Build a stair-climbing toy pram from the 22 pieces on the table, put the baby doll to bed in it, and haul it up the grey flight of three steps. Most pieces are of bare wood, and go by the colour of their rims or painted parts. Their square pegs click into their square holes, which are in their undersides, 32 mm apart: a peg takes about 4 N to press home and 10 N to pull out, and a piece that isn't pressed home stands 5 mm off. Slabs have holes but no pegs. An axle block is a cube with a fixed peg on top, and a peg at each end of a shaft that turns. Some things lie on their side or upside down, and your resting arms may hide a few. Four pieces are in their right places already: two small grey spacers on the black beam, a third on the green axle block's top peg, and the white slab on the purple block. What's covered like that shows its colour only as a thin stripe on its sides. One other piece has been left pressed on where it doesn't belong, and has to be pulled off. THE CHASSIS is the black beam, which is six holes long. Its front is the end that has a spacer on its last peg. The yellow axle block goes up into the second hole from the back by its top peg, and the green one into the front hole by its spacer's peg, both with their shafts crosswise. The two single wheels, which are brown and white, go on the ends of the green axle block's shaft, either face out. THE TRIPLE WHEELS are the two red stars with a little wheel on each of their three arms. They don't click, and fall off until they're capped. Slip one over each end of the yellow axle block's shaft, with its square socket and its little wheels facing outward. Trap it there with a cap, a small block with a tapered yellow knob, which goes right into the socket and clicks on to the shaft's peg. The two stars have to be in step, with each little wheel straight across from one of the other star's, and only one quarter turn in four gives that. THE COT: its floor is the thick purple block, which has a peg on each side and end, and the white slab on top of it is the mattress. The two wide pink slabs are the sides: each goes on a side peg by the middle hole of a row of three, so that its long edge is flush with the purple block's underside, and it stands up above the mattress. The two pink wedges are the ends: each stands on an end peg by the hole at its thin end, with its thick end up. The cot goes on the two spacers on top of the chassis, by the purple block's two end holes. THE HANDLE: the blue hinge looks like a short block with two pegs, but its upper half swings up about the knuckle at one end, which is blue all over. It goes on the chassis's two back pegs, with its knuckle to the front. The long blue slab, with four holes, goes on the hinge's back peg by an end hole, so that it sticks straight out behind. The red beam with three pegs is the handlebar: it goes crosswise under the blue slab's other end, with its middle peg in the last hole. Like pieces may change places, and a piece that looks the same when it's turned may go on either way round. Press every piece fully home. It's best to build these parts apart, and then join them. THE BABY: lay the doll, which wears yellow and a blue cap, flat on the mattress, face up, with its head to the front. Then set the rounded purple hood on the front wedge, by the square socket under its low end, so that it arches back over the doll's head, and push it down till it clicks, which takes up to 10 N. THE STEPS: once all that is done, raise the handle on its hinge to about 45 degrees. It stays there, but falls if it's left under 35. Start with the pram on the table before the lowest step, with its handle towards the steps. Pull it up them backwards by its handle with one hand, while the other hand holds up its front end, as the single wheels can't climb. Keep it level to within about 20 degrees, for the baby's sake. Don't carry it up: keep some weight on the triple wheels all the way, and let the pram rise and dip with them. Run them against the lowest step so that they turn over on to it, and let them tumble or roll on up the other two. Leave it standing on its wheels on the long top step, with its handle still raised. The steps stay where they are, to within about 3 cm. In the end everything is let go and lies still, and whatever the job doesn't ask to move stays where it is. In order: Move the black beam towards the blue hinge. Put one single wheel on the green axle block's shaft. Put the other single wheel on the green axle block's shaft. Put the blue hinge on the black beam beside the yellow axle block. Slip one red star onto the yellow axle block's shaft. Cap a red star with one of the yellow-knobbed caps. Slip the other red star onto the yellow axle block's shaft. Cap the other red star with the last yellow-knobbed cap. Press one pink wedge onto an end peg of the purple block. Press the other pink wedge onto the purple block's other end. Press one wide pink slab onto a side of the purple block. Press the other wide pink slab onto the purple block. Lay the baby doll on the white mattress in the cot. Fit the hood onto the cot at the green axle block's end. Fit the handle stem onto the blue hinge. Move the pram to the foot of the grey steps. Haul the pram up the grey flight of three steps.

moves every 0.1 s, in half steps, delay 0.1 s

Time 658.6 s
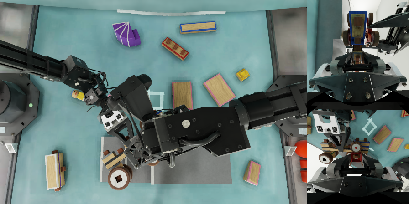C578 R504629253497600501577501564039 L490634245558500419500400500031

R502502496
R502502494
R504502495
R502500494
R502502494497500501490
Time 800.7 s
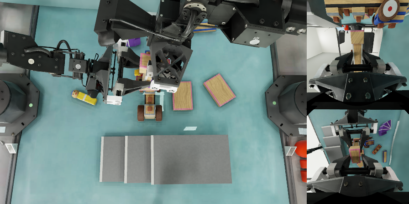C578 R505607289486599497509504600038 L504616292598522496504501600031

R505494498
R505488498
R507486499
R506484501
R504484500
R503482499
R500484500499500502462
R500484500499500502462
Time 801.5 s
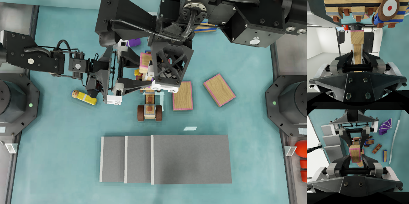C578 R506607289488599497509504600034 L504616292597522496504501600031

R501484503499500502471
R502486501499500502471
R500486500499500502471
R500486500
R502486501
R503484499
R500486500
R500486500
R500486500
R502484501
R502486501
R500486500
R500490500
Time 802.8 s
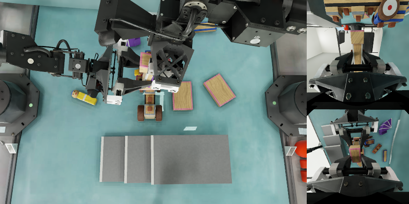C578 R506606289488599497509504599030 L504616292598522496504501600031

R503488499
R502488501
R502488501
R500490500
R502488501
R500490500
R502490501
R500492500
R500490500
R500492500
R501494498
R501494498
R500492500
R502492501
R500492500
R501494498
R501492498
R501492498
R500492500
R500492500
R500492500
R500492500
R501492498
R501492498
R500494500
R500492500
R500492500
R500496500
R500502500500502504490
R500502500501504507490
R500498500501504509490
R500496500500504511490
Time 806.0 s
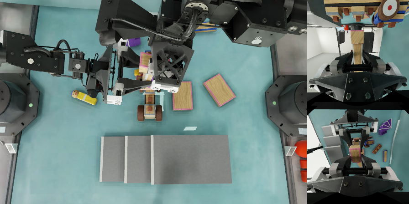C578 R506607289486599497510504599029 L504616292598522496504501600031

R500498500501506509490
R499498502501504507490
R500496500502502505490
hold
hold
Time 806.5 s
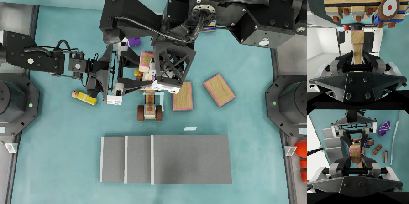C578 R505607289482598498511504599029 L504616292597522496504501600031

hold
hold
hold
hold
hold
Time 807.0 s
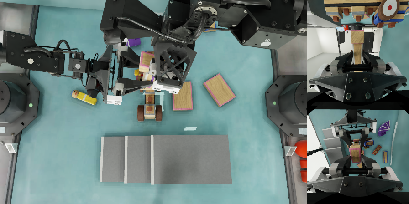C578 R505607289482598498512504599029 L504616292597522496504501600031

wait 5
R500506500
R499510502
R502518501500500496490 L506476502498500490490
R503530499499500491490 L510452502494498482490
R503540497498500488490 L511432505491498475490
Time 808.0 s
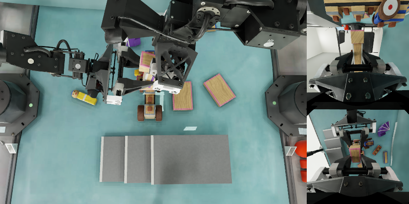C578 R505607289480598499512504599029 L504616292598521496504501600031

R505552498498498484490 L513412505490496467490
R505556498499498482490 L513418505493498471490
R503556497499498482490 L510424507496498474490
R503558497499498482490 L508428506497500477490
R502556494499498482490 L510426507497500477490
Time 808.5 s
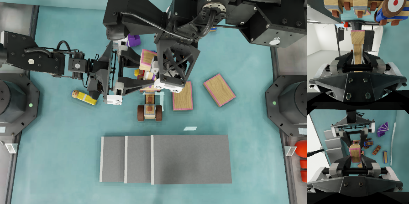C578 R506605289479598499513504599029 L504614292598518496503504600031

R503558497499498482490 L510428507497498477490
R504558495499496482490 L510428507497498477490
R501536498498498488490 L503476503502500494490
R497516501500498496490 L494524498509504510490
R497516501 L496518500509502510490
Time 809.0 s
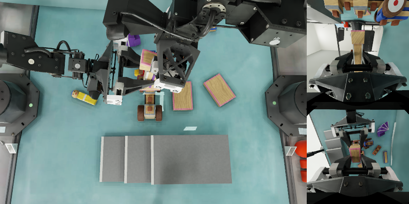C578 R506606289479598499513504599029 L504614292598518496503503600031

R497514501 L497510501507502505490
R497514501
R497514501
R496516500
R496514498
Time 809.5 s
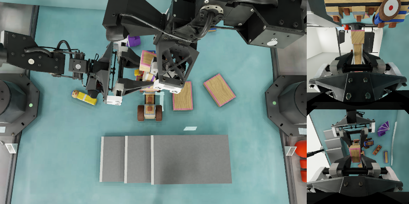C578 R506606289479598498513505599029 L504616292598521496504501600031

R497514501
R498514499
R500516500501496494490
R500516500501496494490
R498516499501496494490
R500516500501496494490
R499516502
R499516502501498494490
R500506500500500496490
R501498498499502497490
R501498498
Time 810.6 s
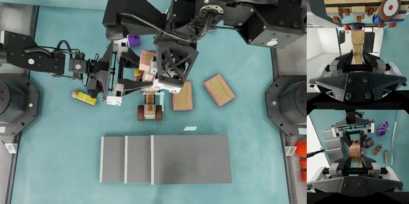C578 R505606289479598499515505599029 L504616291598521495505500600031

R500498496501498494490
R499500497501498494490
R497502497
R497506497
R497508497
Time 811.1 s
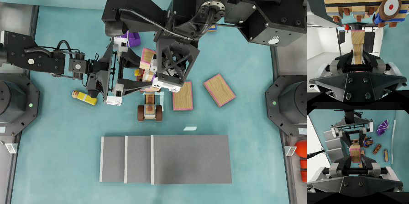C578 R506605289480598499517505598029 L504616291598521495505500600031

R495508496
R497508497
R497508497
R497508497
R497508497
R497508497
R497506497
R497508497
R497508497
R497508497
R497508497
R495508496
R497508497
R497506497
R496504494501498498490
R496506494
R494508493
R495510491500494496490
R495510491500492496490
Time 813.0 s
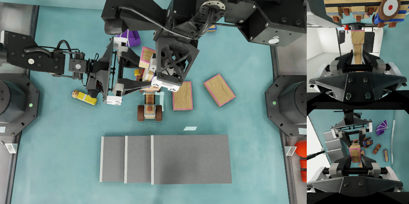C578 R505604289479598499518504598029 L504616292598521495505500600031

R495510491500492496490
R497508492500494496490
R497508492500494496490
R497508492502492496490
R495508491502494496490
R495508491500494496490
R496508490500492496490
R497508492500492496490
R498506490501494498490
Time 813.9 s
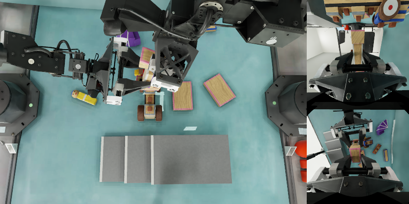C578 R505605289480598499518504598029 L504616292598521495505500600031

R497508492500494496490
R497506492501494498490
R498508490500494496490
R497506492500494496490
R499508493500494496490
R497508492502494496490
R495508491501494498490
R497510492500492496490
R497508492500492496490
R499508491500494496490
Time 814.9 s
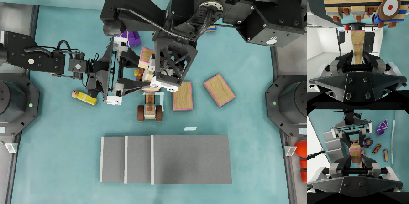C578 R505605289480598499518504598029 L504616292598521495505500600031

R497508492500494496490
R497508492500494496490
R498508490502490496490
R497508492502488496490
R498508490500494496490
R498508490497502497490
R496508490499496497490
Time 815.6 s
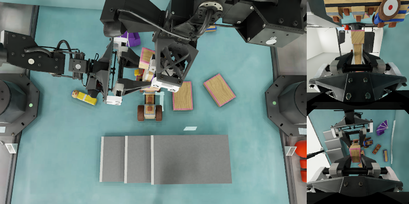C578 R505605289480598499517504598029 L504616292598521495505500600031

R498508490502486496490
R498508490500492496490
R498508490498500495490
R498508490500498496490
R496508490500492496490
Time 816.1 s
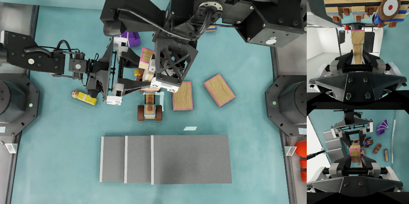C578 R505605289480598499519505598029 L504616292598521495505500600031

R498508490502490496490
R498508490502492496490
R498508490500492496490
R498508490500492496490
R498508490500492496490
R498508490500494496490
R497508492502494496490
R497508492501494498490
R497508492501494498490
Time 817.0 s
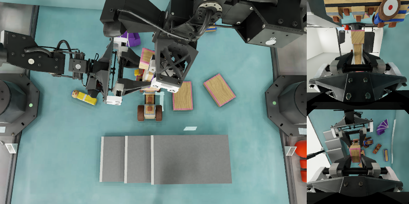C578 R505605289481598499518504598029 L504616292598521495505500600031

R497508492499492497490
R499508491500492496490
R499510491500494496490
R499508493500494496490
R501508494500494496490
R499508491500494496490
R499508493500494496490
R499508493500496496490
R498510490
R498512490501498494490
R498512490501498494490
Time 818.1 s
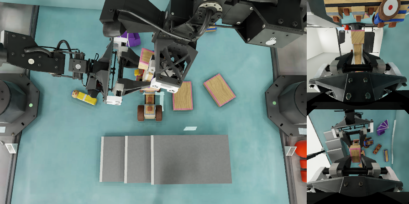C578 R505605289480598499518505598029 L504616292598521495505500600031

R498514490499496493490
R498510490500494496490
R498510490500494496490
R498508490500494496490
R498510490500494496490
R498508490500494496490
R498508490500494496490
R498510490500494496490
R498510490500494496490
R495508491500494496490
R495510491500494496490
R496508490
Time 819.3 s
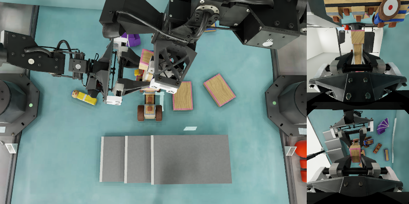C578 R505606289482598499519504598029 L504616292598521495505500600031

R498508490499494497490
R497508492499494497490
R498510490500494496490
R499508493500496496490
R499508493500496496490
R499508493500494496490
R498508490500494496490
R497508488500494496490
R497508488502494496490
R497508488502494496490
R496508490500494496490
R495508491500494496490
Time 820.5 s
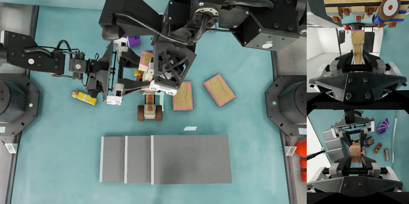C578 R505606288482598499519504598029 L504616292598521495505500600031

R495508491499494497490
R497508492499494497490
R497508492500494496490
R497508492502494496490
R499510493502494496490
R497508492502494496490
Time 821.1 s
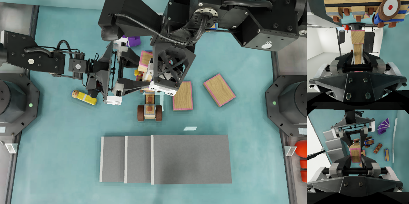C578 R505606288482598499519504598029 L504616292598521495505500600031

R497508492500494496490
R499508493500494496490
R498508490500494496490
R498506490499494497490
R497508492499494497490
R497506492499494497490
R499506493499494497490
R499508493500494496490
R498508495502494496490
R499510493500494496490
R499510493500494496490
R499512493500494496490
R496512494502492496490
R499516493500496496490
R499516493500500496490
R499518493500496496490
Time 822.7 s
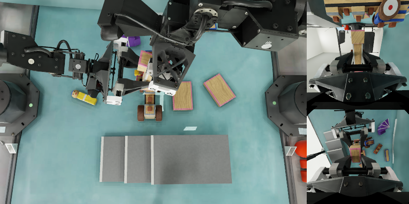C578 R505606288481598499519505598029 L504616292598521495505500600031

R501520492501492494490
R501522492501494494490
R501522494498500495490
R501520494498498495490
R501518492501494494490 L502494501
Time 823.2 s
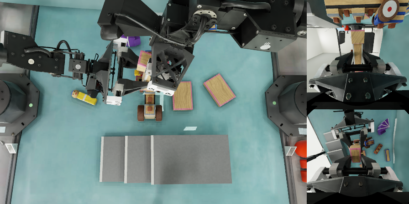C578 R504606288480598499521505598029 L503617292597522496504500600031

R503518493501494494490 L502496501
R502518494501494494490 L502494501
R501518492501494494490 L501494498
R501518492501494494490 L502494501
R501518492501494494490 L502494501
R502518494501494494490 L502494501
R501518492501494494490 L503494499
R501520492499494493490 L502494501
R502518494501494494490 L502494501
R502518494501494494490 L503494499
R502518494501494494490 L502494501
R502518494501494494490 L502494501
R502518494501494494490 L502494501
R503518493499494493490 L502494501
R501516492501494494490 L503494499
R501516492501494494490 L502494501
R503518493499494493490 L503494499
R501518492501494494490 L502492501
R503518493501494494490 L502494501
R503514493501490494490 L502494501
R503510493502488496490 L502494501
R505508493503486497490 L503494499
R505506493503484497490 L502494501
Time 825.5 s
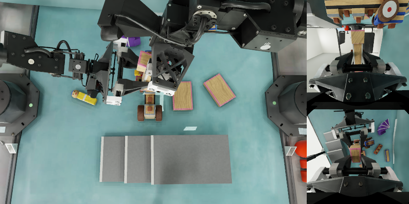C578 R504606288480598499518504598029 L503617292597522496505500600031

R505504493503484497490 L502494501
R506500496505486498490 L502494501
R506502496503488497490 L502494501
R506500492502490496490 L502496501
R504502491501492498490 L502494501
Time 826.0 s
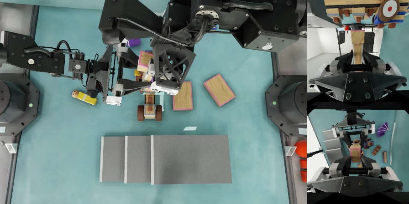C578 R505606289480598500513502599029 L504616292597522495505500600031

R504504491501494498490 L502496501
R506502492501494498490 L502496501
R506500492501494498490 L502496501
R503502493502494496490 L502496501
R503502493502494496490 L502496501
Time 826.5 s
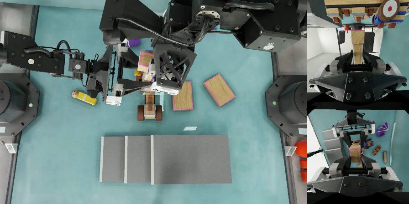C578 R505606289479598501513502599029 L504616292598522495505500600031

R504502491502494496490 L502496501
R504502491499492497490
R501504492499492497490
R502504490499494497490 L502496501
R503502493502494496490
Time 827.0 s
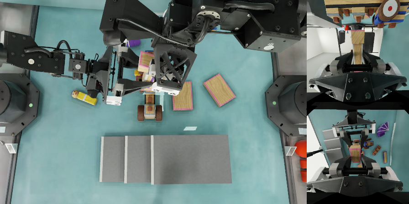C578 R505606288480598500513502599029 L504616292598522495505500600031

R503502493502494496490
R503504493502494496490
R501504494501494498490
R502502490501494498490
R501502492501494498490
R504504491500494496490
R503502493499494497490
R503504493499494497490
R504504491502492496490
R503504493502490496490
R504504491502494496490
R505506493499500497490
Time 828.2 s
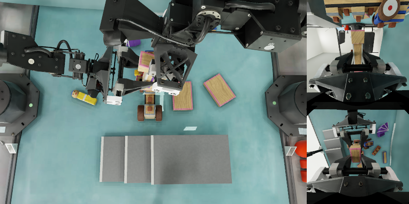C578 R505606288480598500512502599029 L504616292598522495505500600031

R506506492500494496490
R506506492502490496490
R506506492502494496490
R506506492500498496490
R506506492500494496490
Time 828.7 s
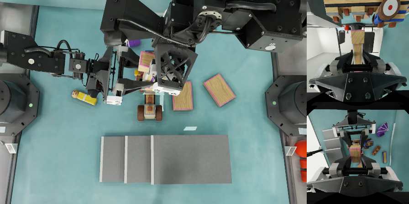C578 R505606288479598501513502599029 L504616292598522495505500600031

R506508492502488496490
R507506490502490496490
R505508489500496496490
R506508492500496496490
R506508492500496496490
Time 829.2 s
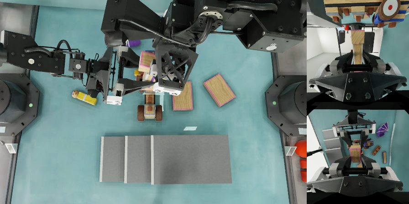C578 R505606288479598501512502599029 L504616292598521495505500600031

R504506491500494496490
R504508491500494496490
R506506492500494496490
R504508491500494496490
R505508489500494496490
R504508491500494496490
R504508491500494496490
R504506491500494496490
R505508489500494496490
R504508491500494496490
R504508491500494496490
R504508491500492496490
R504510491501490494490
R505508489500494496490
R507510490498500495490
R506510492501496494490
R507512490501490494490
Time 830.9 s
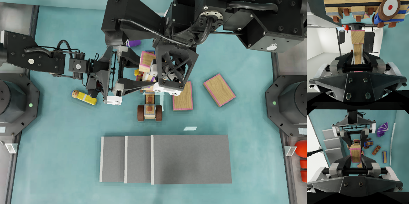C578 R505606288479598501512502599029 L504616292598522495505500600031

R505510489501492494490
R505512489499498493490
R504512491501496494490
R505512489501488494490
R504512491501490494490
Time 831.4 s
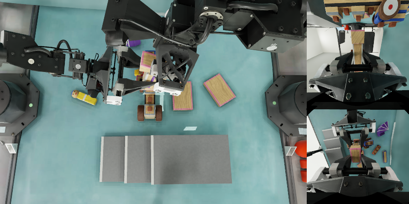C578 R506606288480598501512502599029 L504616292598521495505500600031

R504512491500494496490
R504510491500496496490
R504510491500496496490
R504508491500496496490
R504508491500494496490
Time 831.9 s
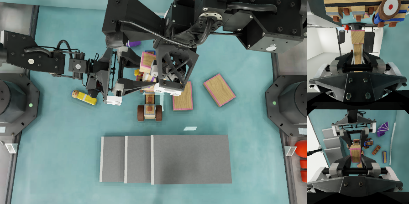C578 R506606288480598501512502599029 L504616292598521495505500600031

R504508491500494496490
R504508491500494496490
R504508491500494496490
R504508491500494496490
R504508491500494496490
R504508491500496496490
R505508489500494496490
R504508491500496496490
R504508491500496496490
R504508491500494496514
R504508491500494496513
R504508491500496496511
R505508493500496496500
R502510494500496496500
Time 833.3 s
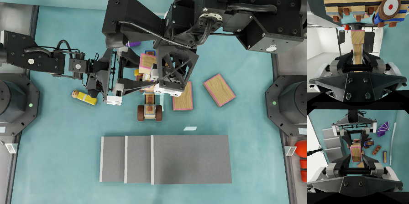C578 R506606288480598501511502599041 L504616292598521495505500600031

R503510493500496496500
R503508493500496496500
R502506494500496496500
R502508494500496496500
R503502493500496496500
R502496494
R504494495
R502488494
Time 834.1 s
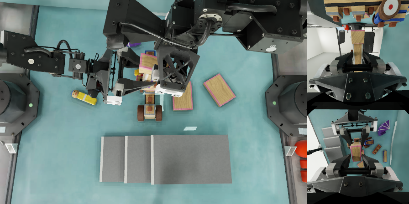C578 R507607288482598500511502599041 L504616292598521495505500600031

R500484496
R500484496
R498490495
R498494495
R498494495
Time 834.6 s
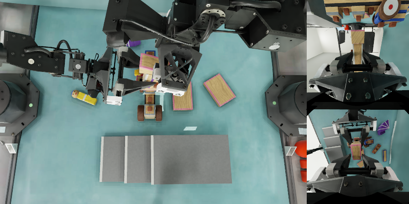C578 R507605288482598500511502599041 L504616292598521495505500600031

R498494495
R498494495
R498496495
R498494495
R498496495
R498496495
R498494495
R498496495
R496494494
R497494497
R498496495
R498496495
R498496495
R498496495502492501500
R497496497502490501500
R497496497502488501500
R499498497503488499500
R499496497502492501500
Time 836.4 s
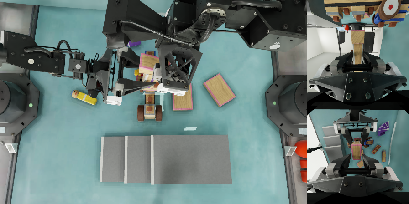C578 R507605288482598500507501600041 L504616292598521495505500600031

R499496497
R497496497500496500460
R499498497501496498460
R500498496500496500470
R500498496500496500470
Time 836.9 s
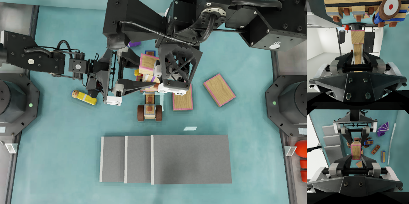C578 R507605288482598500507501600031 L504616291598521495505500600031

R500496496500496500470
R500498496
R500498496
R500498496
R500498496
R498498495
R500498496
R500498496
R500498496
R500498496
R500498496
R500498496
R500498496
R500498496
R499498497
R500498496
R500498496
R498500495500498504490
R498502495501498507490
R498504495502500512490
R498508495502500512490
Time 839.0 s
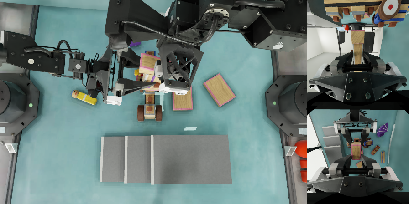C578 R507605288479598501507500600031 L504616292598521496505500600031

R499516491500500504490 L504478500497498492490
R502526490500498496490 L509456499494498484490
R502532490498498490490 L512436498492498477490
R503546488497498486490 L512418498490500472490
R504550486497498486490 L511424500492500473490
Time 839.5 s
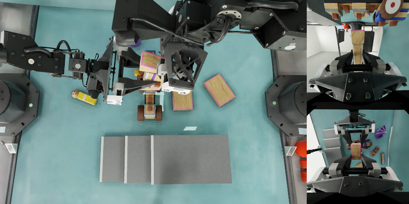C578 R507604289474597502508500600031 L504615292598519496503502600031

R503550488497498486490 L510430502495500476490
R503546488497498486490 L509434504498498480490
R502546490497498486490 L510436502498500480490
R500538489498496488490 L506458501501500487490
R500528489499496491490 L503478499502500494490
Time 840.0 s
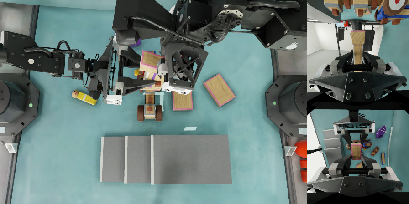C578 R507604289474597502508500600031 L504613292598517496503504600031

R498522490499496493490 L502494501504502500490
R498518490498498495490 L498506499507502505490
R498510490 L498510499506502507490
R498506490499498497490 L496516498506502507490
R498506490 L496516498504502506490
R498506490 L498512499504500506490
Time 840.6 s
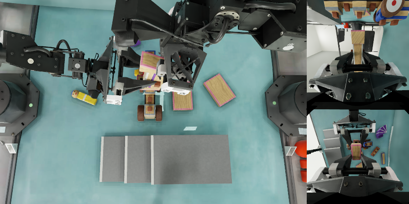C578 R507605289475597502508500600031 L504614292598519496504502600031

R499504491 L497512501
R499506493 L499510497
R498506490 L499510497
R499504491 L499512497
R499506491 L497512497
